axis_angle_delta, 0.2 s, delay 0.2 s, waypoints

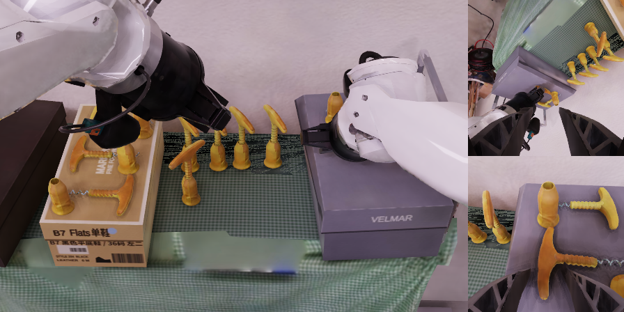R 645 -132 133, 63 4 -78, 9 -100 3, 39. L 493 50 331, 46 -40 -79, 70 72 4, 35. Camera 14 5 728, 71 3 -70, 3 -100 -2

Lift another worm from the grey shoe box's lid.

right position: 0.0 0.0 -0.2; rotation: -0.67 0.68 -0.30 0.3; gripper: 3.5
left position: 0.0 -0.1 0.0; rotation: 0.35 -0.32 -0.88 0.3; gripper: 3.6
